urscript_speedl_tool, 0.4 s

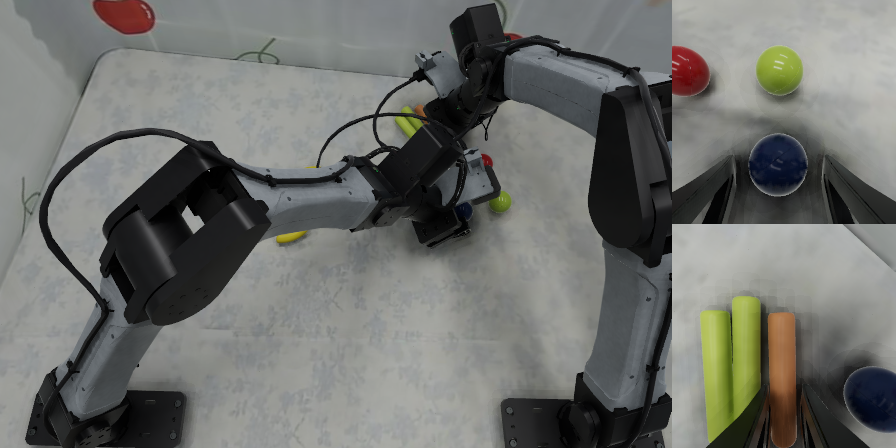R 169 677 477, -20 94 29, 84 1 55, 23. L 182 678 316, 66 73 17, 26 -1 -96, 61. Camera 696, -1 92 40, 100 1 0

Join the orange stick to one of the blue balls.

speedl(in_tool([-0.001, 0.000, -0.002, 0.00, 0.00, 0.00]), a=5) # right
rq_move(198) # right
speedl(in_tool([0.001, 0.000, 0.000, 0.00, 0.00, 0.00]), a=5) # left
rq_move(100) # left
